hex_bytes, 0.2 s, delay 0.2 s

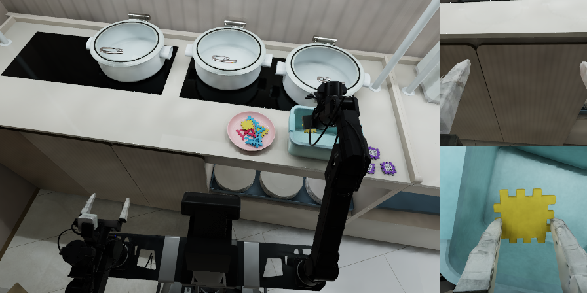R 340 764 556, -1 92 40, 100 -3 8, 45. L -336 782 281, 8 6 100, 99 6 -9, 99. Camera 894, 1 85 52, 100 -1 0

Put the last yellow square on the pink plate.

8445D07F68628719049F5800800800800800800000
